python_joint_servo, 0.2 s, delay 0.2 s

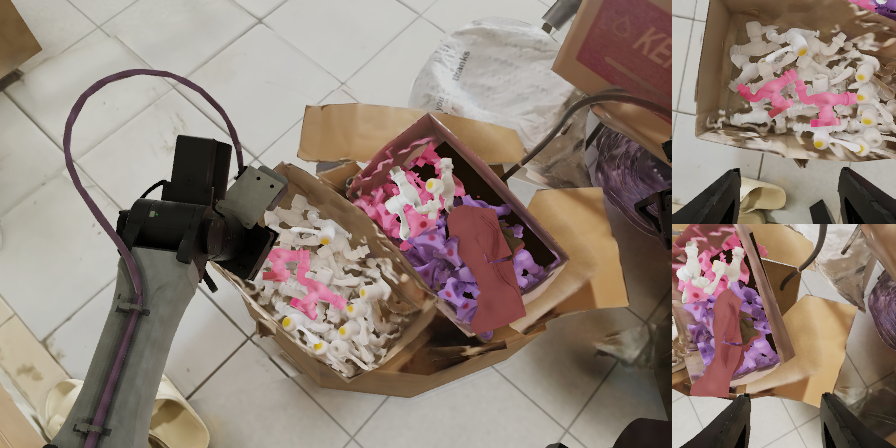R joints -34 89 100 -78 -26 -45, 319 -352 666, 54 17 -82, 30 -95 -1, 35. L joints -9 83 75 -60 10 23, 322 152 570, 35 -23 -91, -55 -84 0, 49. Camera 10 50 1299, 42 -2 -91, -2 -100 1
right.servo_j([-0.589, 1.553, 1.742, -1.353, -0.458, -0.790])
right.gripper.move(0.035)
left.servo_j([-0.151, 1.453, 1.309, -1.039, 0.174, 0.397])
left.gripper.move(0.049)

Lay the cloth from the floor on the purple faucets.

finish()
